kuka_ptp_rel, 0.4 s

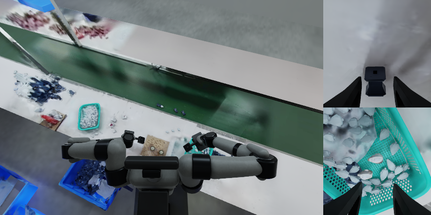R joints -81 85 -113 -128 -20 12 -48, 218 -255 99, 0 0 -100, 89 45 0, 35. L joints -37 65 -84 -132 -42 65 -63, 275 221 18, 3 25 -97, -100 10 0, 36. Camera -136 -44 1198, 50 2 -86, 0 -100 -2

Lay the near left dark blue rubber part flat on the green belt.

R: GRIP(35.9)
L: PTP_REL {A1 -1.83, A2 -0.80, A3 -1.40, A4 1.22, A5 3.15, A6 -0.24, A7 2.62}
L: GRIP(15.9)
